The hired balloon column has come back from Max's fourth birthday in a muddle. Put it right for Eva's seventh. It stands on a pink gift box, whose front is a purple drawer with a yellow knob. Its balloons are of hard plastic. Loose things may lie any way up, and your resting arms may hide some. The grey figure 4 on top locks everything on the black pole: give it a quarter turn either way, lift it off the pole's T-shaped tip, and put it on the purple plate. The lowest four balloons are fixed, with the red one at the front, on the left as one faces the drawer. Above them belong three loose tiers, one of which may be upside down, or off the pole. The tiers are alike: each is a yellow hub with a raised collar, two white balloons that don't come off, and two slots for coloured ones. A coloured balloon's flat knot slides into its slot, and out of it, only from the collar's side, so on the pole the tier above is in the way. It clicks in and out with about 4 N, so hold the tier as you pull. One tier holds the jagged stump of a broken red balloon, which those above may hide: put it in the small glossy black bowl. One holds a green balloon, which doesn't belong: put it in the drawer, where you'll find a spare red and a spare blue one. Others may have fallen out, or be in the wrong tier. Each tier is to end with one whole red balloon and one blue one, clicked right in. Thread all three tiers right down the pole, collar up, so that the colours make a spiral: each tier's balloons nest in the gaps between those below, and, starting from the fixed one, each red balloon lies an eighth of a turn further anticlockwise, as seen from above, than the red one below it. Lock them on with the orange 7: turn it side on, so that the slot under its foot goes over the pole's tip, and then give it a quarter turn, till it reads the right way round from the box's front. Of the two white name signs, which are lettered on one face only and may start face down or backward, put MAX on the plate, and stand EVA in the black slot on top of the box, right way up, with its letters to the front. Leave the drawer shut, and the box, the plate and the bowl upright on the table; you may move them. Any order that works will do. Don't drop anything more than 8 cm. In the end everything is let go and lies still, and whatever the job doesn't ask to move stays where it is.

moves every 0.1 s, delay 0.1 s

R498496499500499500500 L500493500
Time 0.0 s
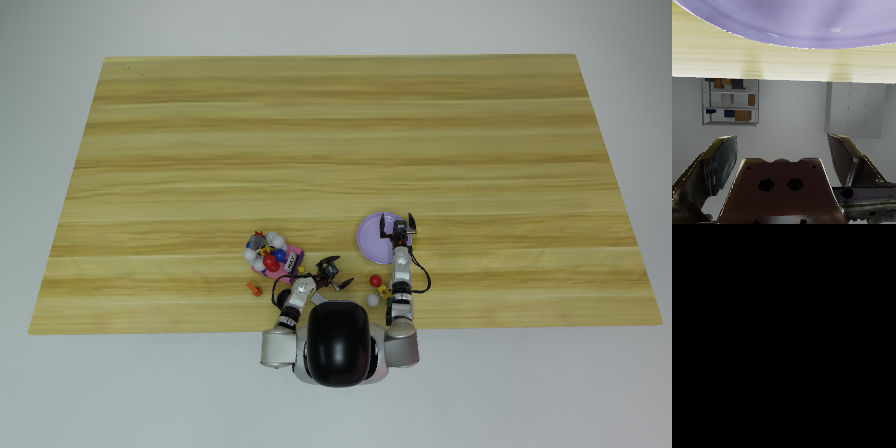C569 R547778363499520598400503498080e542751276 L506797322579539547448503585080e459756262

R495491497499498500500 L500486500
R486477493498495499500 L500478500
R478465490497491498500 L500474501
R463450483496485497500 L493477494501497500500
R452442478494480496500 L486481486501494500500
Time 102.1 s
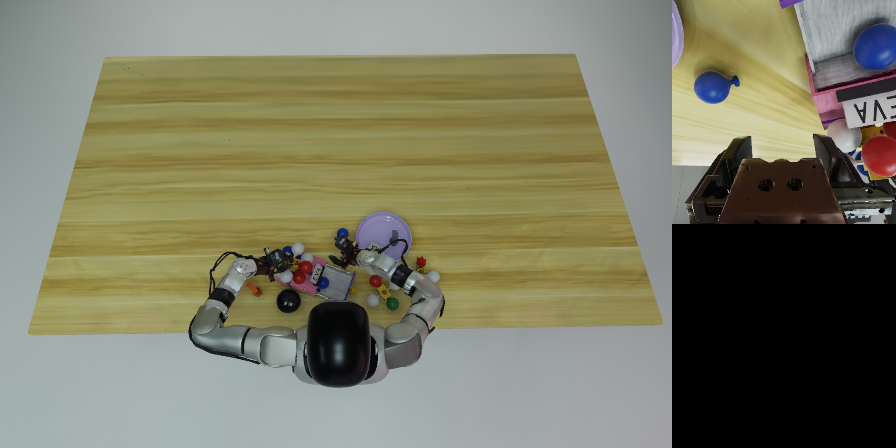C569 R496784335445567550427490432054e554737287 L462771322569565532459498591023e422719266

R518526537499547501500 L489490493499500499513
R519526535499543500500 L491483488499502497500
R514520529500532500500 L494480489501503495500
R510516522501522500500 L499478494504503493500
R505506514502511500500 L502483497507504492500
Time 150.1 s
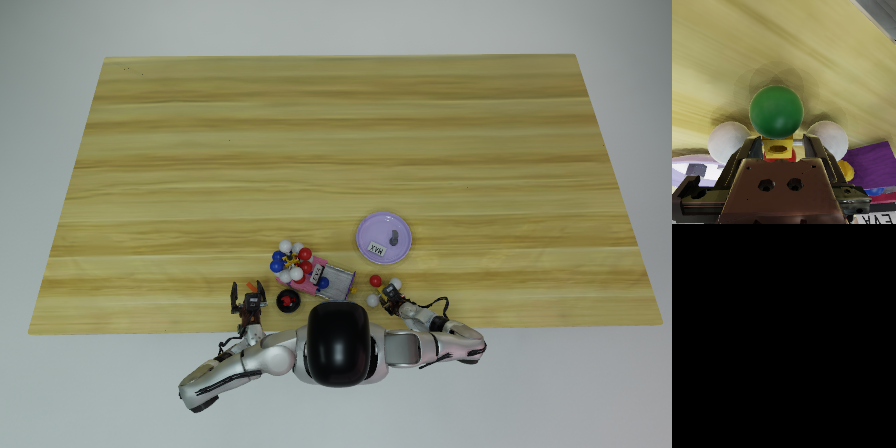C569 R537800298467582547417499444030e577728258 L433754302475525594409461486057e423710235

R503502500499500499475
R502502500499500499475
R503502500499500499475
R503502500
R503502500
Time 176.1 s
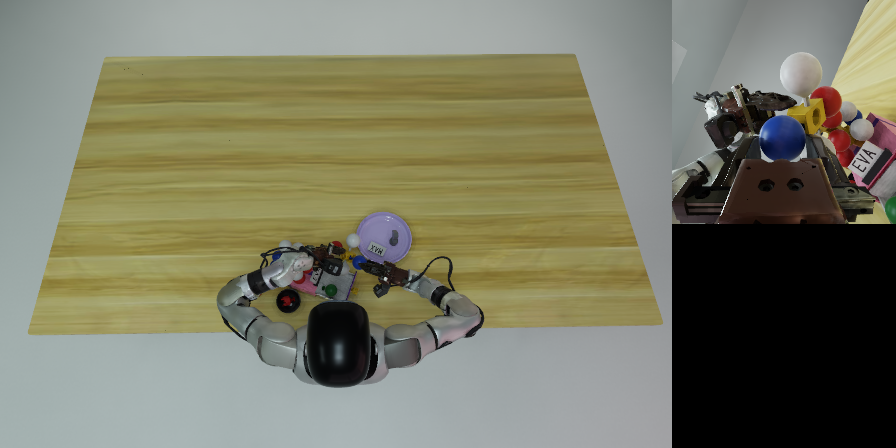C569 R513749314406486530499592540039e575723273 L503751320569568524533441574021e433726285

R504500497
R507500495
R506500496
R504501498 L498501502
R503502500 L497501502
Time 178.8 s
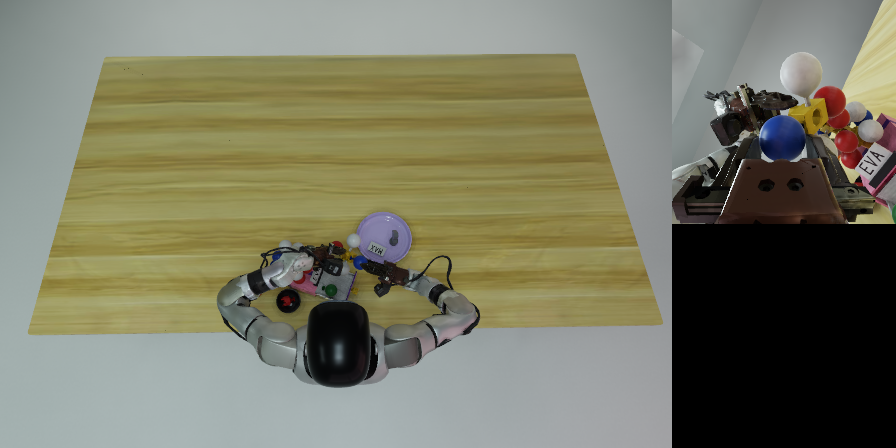C569 R514750314406479526491591541039e573726274 L504751320569568524533440573021e433726285

R507506498499501497507
R510503496 L506498494500504499490
R519505494499501499500 L506498495500503499490
R525507494 L504499496
R519508494493502498490 L507494503504503499490
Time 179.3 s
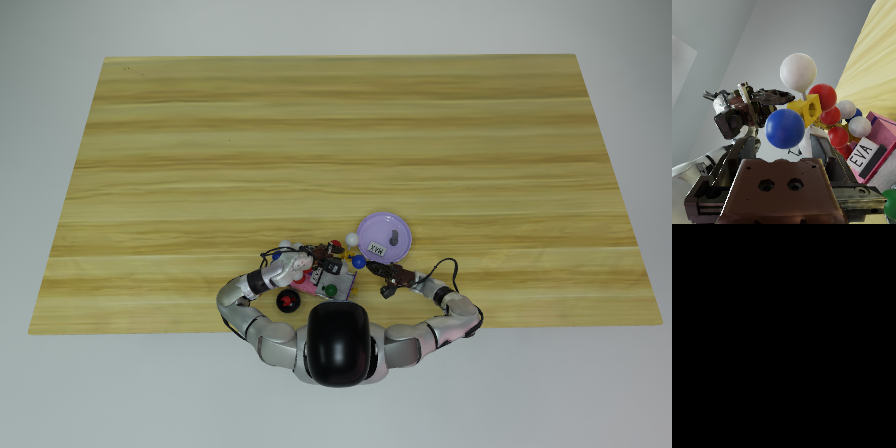C569 R521751312406482529495592540048e575724272 L503751320568569525532441574021e433725286

R511510495487504498490 L509488509509505499490
R503513494476508499495 L516478519520510499490
R499517494468511499500 L520472527528514499490
R495521493460513499500 L525468528534521501490
R493524492455515499500 L525469525536526503490
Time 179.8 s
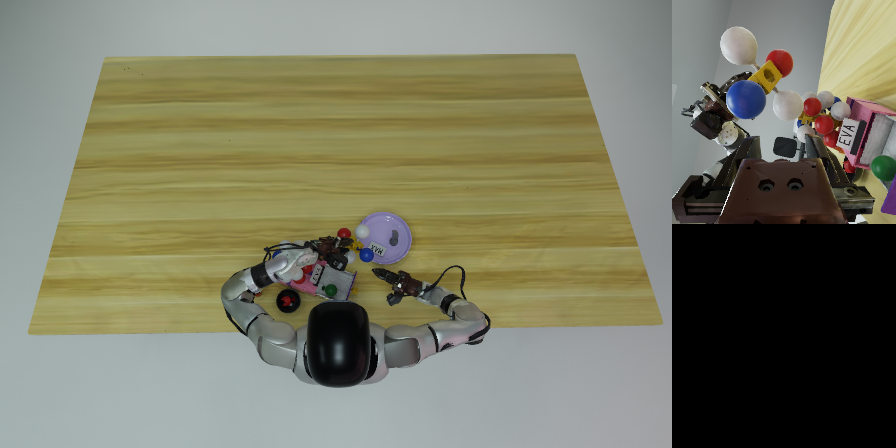C569 R524757310410497544500600507038e577720268 L511741328576558531541421546021e437723291

R491527491453515499500 L520475518534532506490
R490529490453515499500 L515481512531535509490
R490532490453515499500 L504491506525538515490
R490534489452516499500 L495499501520538519490
R490537490452516498500 L482507500511533522490
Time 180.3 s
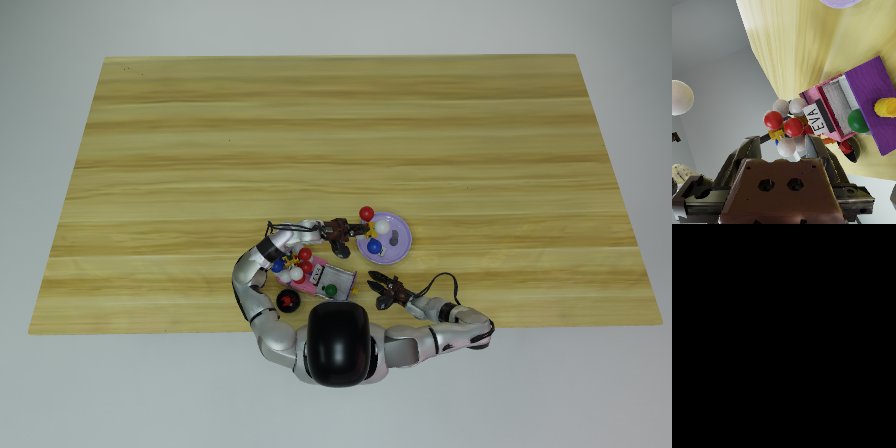C569 R521770306423533555494582443038e578719267 L519731332581557514558422476021e447713299

R488538490452516498500 L473511498505528523490
R488540489452515498500 L470511499501519521490
R488542488452516498500 L470510500498513518490
R490541488456514498500 L471507501497509517490
R492538490461513498500 L467508502498506519490
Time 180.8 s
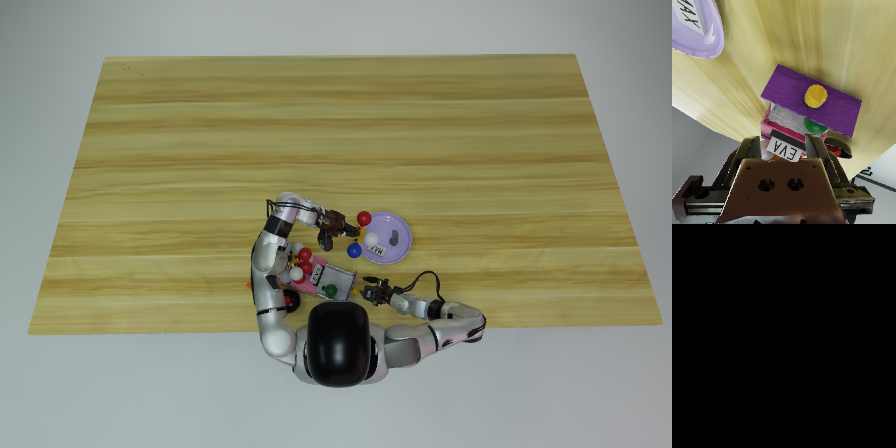C569 R516784304434563540477534409038e576723270 L511733330566575492563440451021e460701303

R496530493471510498500 L456511503498504524490
R496522494479507499500 L453511502497503525490
R497511497488503499500 L441509499496501531490
R497504498494501500500 L428509497495497536490
R497500498 L419511489495491537490
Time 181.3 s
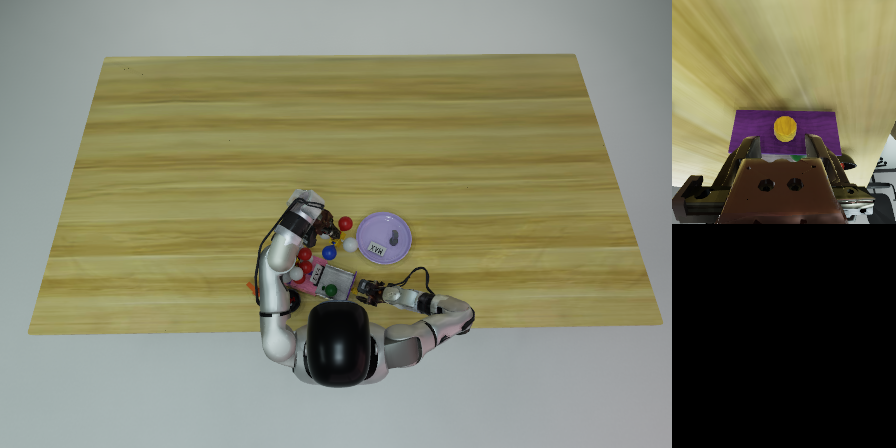C569 R515795302439576524464502407038e572728275 L491736329531593483577465448021e466690301

R496500498 L416512483496487535490
R496500498 L433512480497487526490
R496500498 L453511480498489518490
R497500498 L470509486499492511490
R498500499 L481506491500494507490
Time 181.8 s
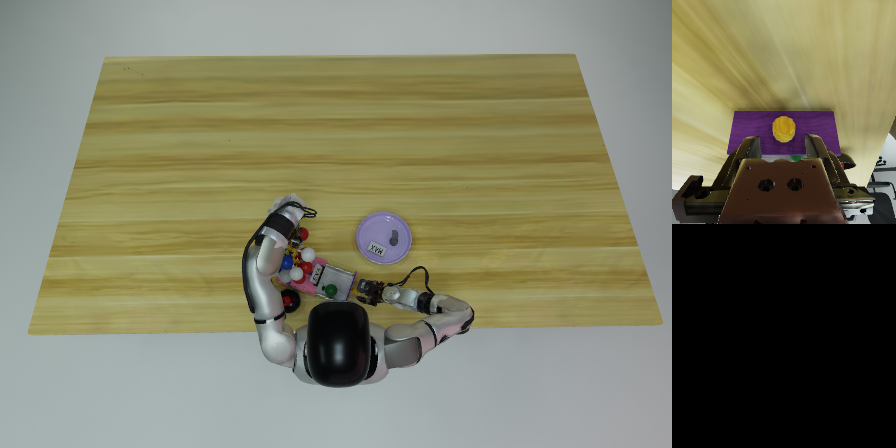C569 R514795301439575523465500406038e572729275 L465742323498598482592494460021e460684298

L490502497501497504490
L493500501502498502490
L495498504502498502490
L494498505502498502490e504496498
L494498505502498502490
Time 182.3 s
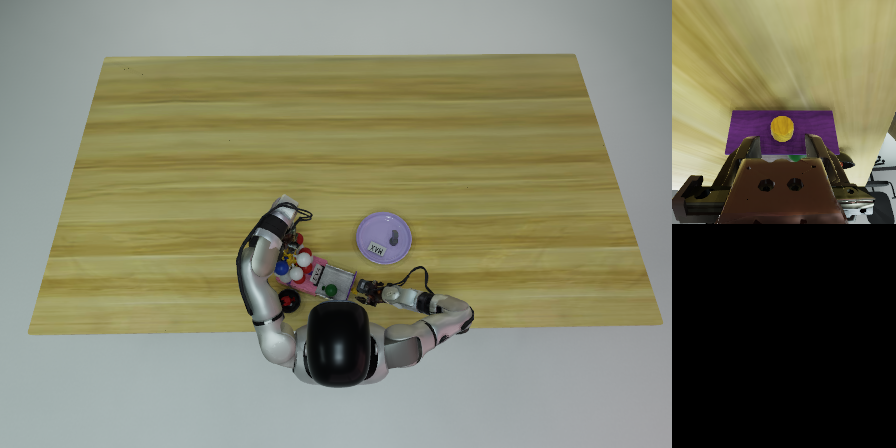C569 R514795301438575523465500406038e572729275 L464743321497598481592495461021e457683297

L492498505503498503490
L494499503
L498499502
hold
hold
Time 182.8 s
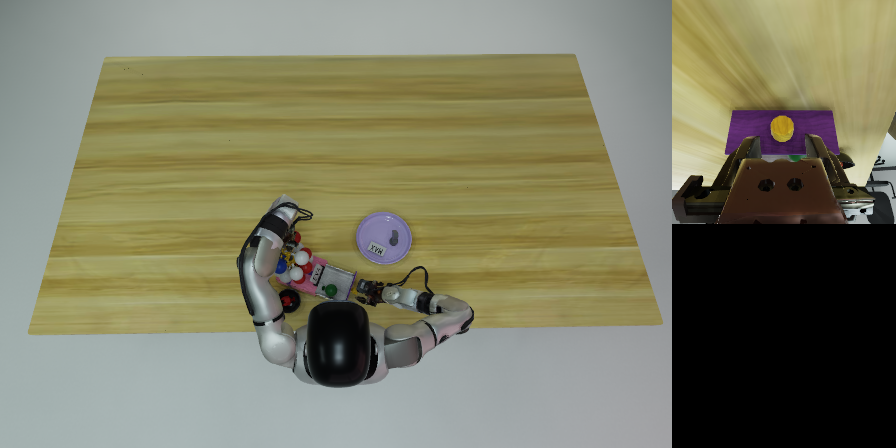C569 R514795301438575523465500406038e572729275 L462743322495598483593498463021e458683297

hold
hold
hold
L500501499500500499508
L499503499
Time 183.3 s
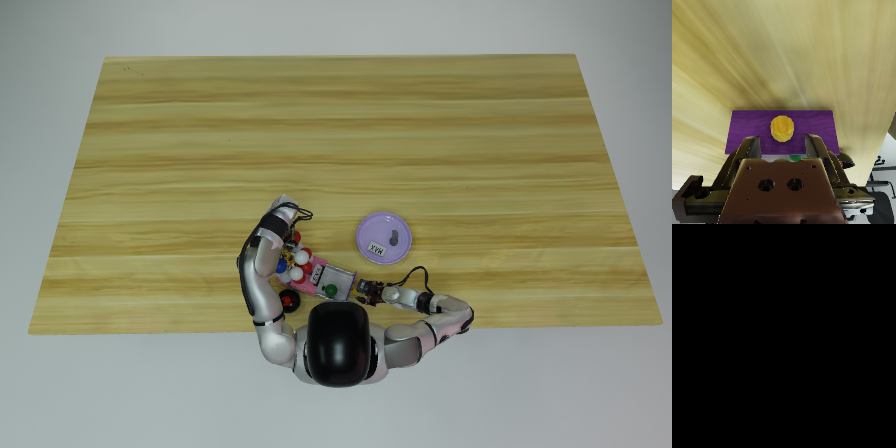C569 R514795301438575523465500406038e572729275 L462742322496599483593498463021e458683297

L499506499
L500508499
L500511498
L500514498
L500515498
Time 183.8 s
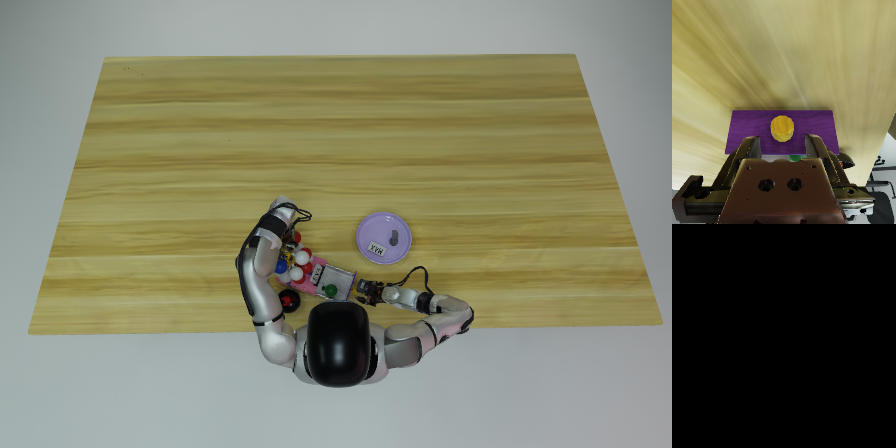C569 R514795301438575523465500406038e572729275 L462745322496599484593498463021e458683297

L500516499
L500518499
L500519499
L499520500
L500521500
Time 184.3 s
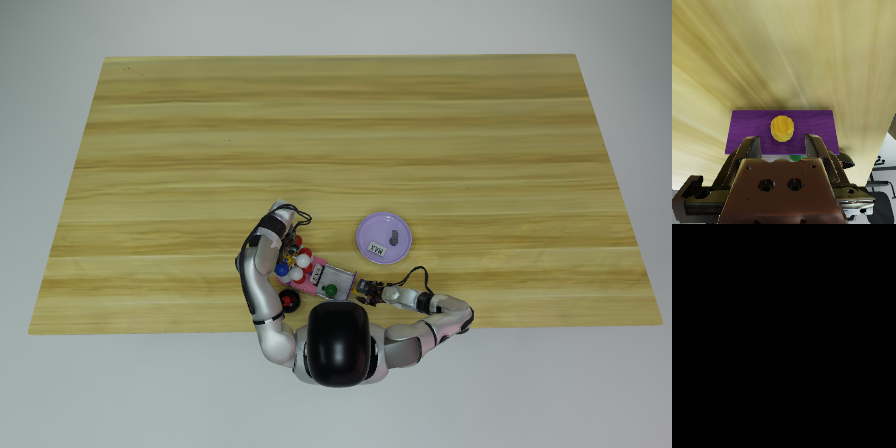C569 R514795301438575523465500406038e572729275 L462753322497599483593497463021e457686298

L499514500500500500514
L499507500500500500514
L500503499499500500509
L500503498
L499503498
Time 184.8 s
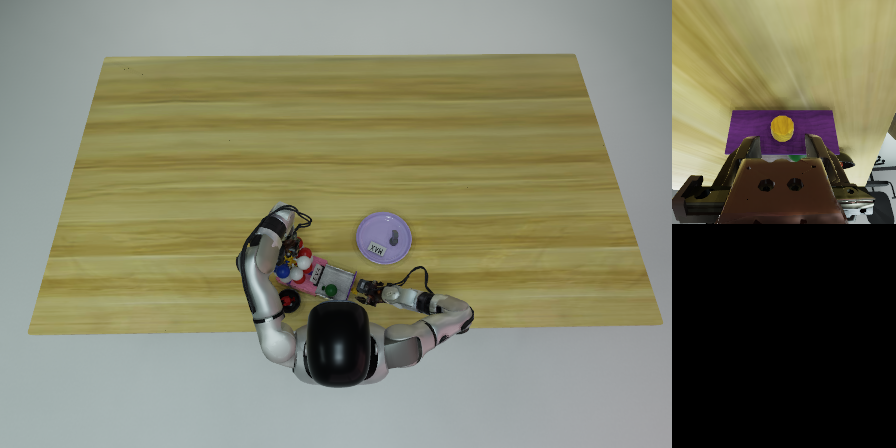C569 R514795301438575523465500406038e572729275 L463756322496599484593497463035e457688299

L499502497
L499502498
L500501498
hold
hold
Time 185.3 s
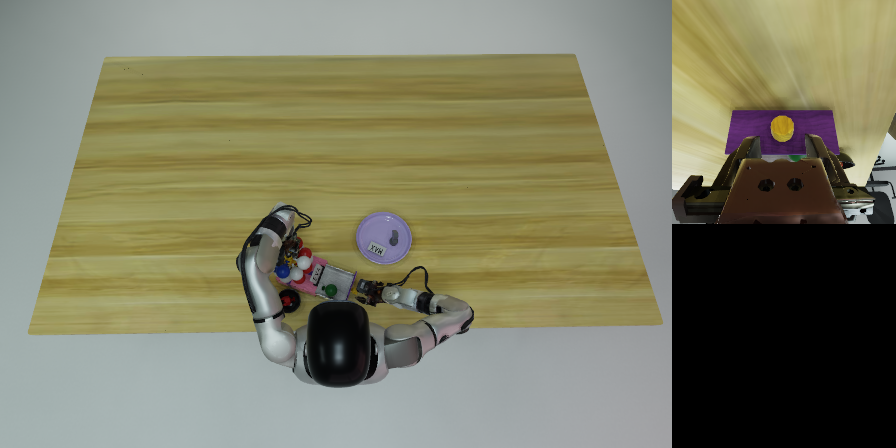C569 R514795301438575523465500406038e571729275 L462756322496598483593497463035e457688299

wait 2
R500507501 L500490502
R499514501 L500481504
R496517502 L499471506501499501500
R493516502 L500467506
R496511501 L498467502504496501495
R500506500 L495469499506493502495
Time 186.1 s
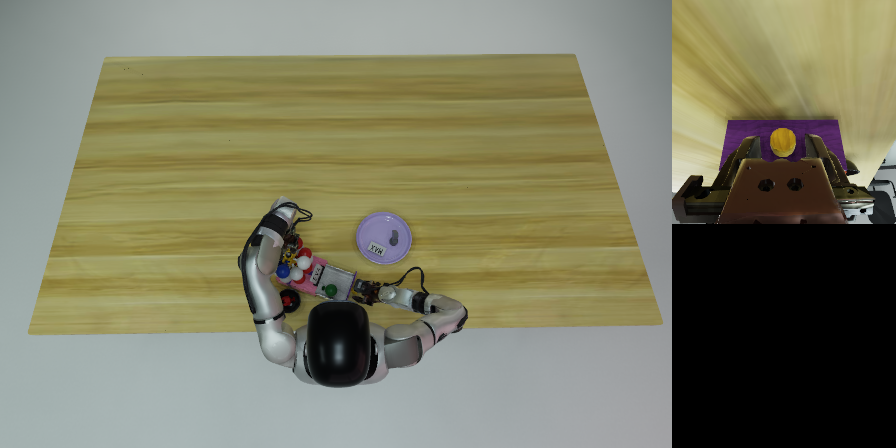C569 R511799302438575523465499406038e569733276 L462747323496599484593498464034e458684298

R502503499500500499462 L496478494506490501500
R500502498500499499462 L495487491504490502500
R500502498500499499477 L494494491505489501500
R500502498500500499479 L493496491505488501500
R500501498500499499479 L490501487508484502500
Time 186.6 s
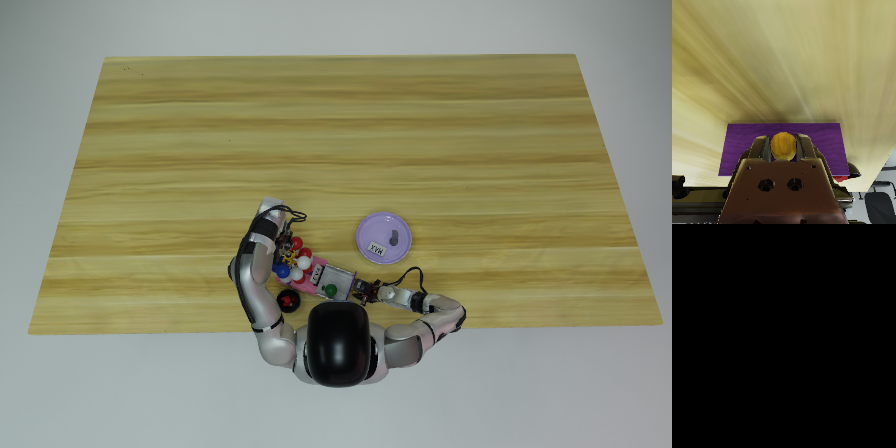C569 R511800302438575523465500406022e568734276 L459737321495600495598504480031e453676289

R501501498500500499479 L489503485510481502500
R501501498 L487514478514475503500
R501501498 L482524474517470505500
R501501498 L478539471519467507500
R501501498 L476548472519466509500
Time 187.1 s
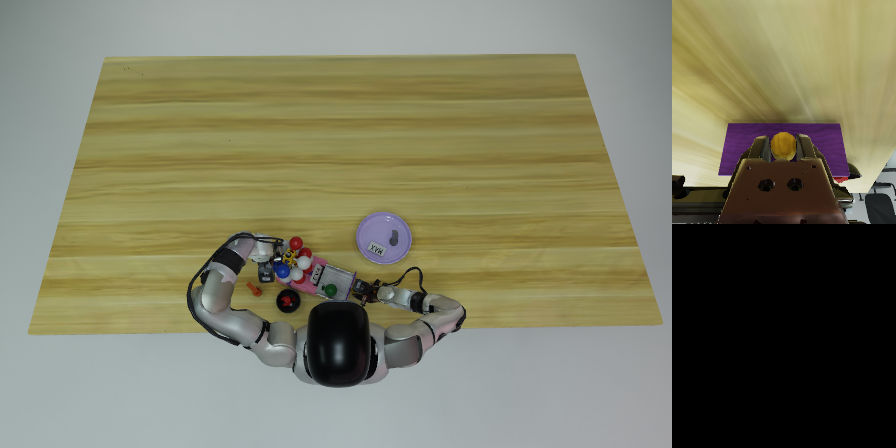C569 R511800302439575524465500406022e568734277 L450743313492599512598506517031e436677276

L474554477519469510500
L475555482520472509500
L478552490519478508500
L483547498520482505500
L485544506519485503500
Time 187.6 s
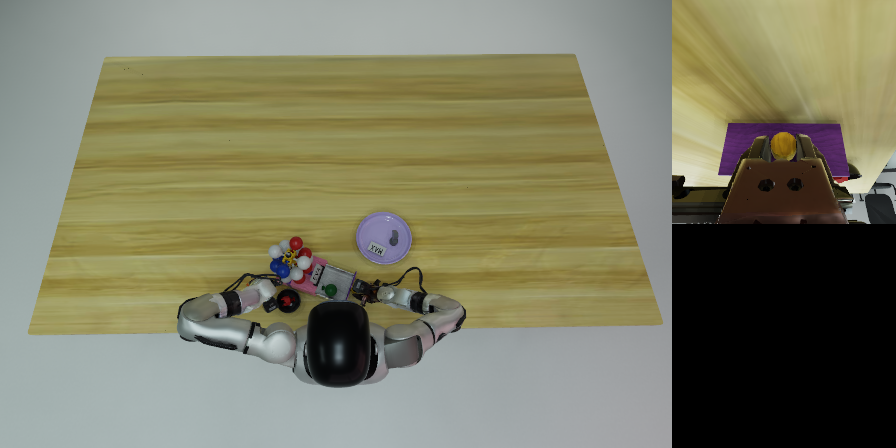C569 R511800302439575524464501407022e568734277 L436773299469592523577510563031e424697272

L485545508518486502500e503551523
L486534512515489502500e501543508
L490523514512493501500
L497508516508498500500
L500504506503499499500
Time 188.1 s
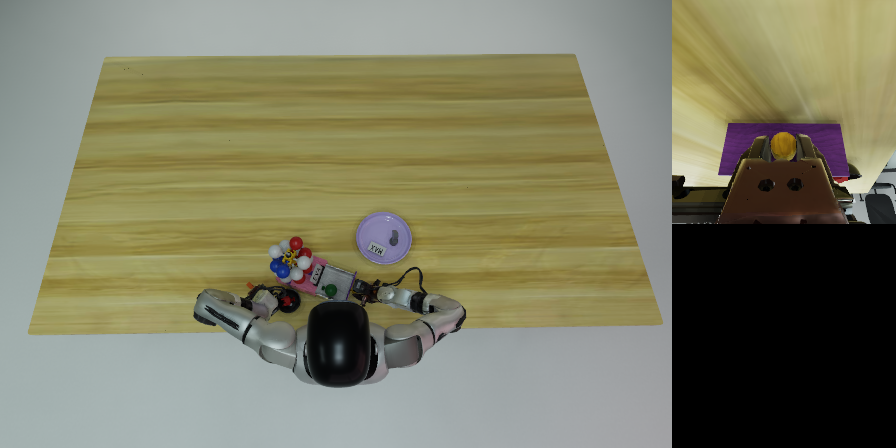C569 R511800302439575524464501407022e568734276 L431788301462586533568501574031e426712280

L502500501
L503501499
L503501498
L503501498
L503501498
